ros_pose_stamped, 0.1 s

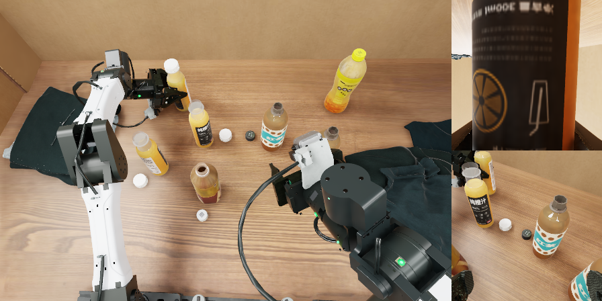R 276 -84 256, 81 35 -46, 43 -90 7, 84. L 587 201 88, 32 -88 -36, 94 35 -3, 51. Camera 49 8 752, 44 7 -89, 4 -100 -6
right_pose: {position: {x: 0.2756, y: -0.0839, z: 0.2557}, orientation: {x: -0.831, y: -0.205, z: -0.511, w: 0.085}}
right_gripper: {position: 0.0844}
left_pose: {position: {x: 0.5865, y: 0.2006, z: 0.0882}, orientation: {x: 0.464, y: 0.681, z: -0.333, w: 0.459}}
left_gripper: {position: 0.0513}

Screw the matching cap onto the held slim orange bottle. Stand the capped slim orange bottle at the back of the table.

right_pose: {position: {x: 0.2756, y: -0.0839, z: 0.2556}, orientation: {x: -0.831, y: -0.205, z: -0.510, w: 0.084}}
right_gripper: {position: 0.0850}
left_pose: {position: {x: 0.5875, y: 0.2001, z: 0.0925}, orientation: {x: 0.467, y: 0.677, z: -0.330, w: 0.463}}
left_gripper: {position: 0.0408}
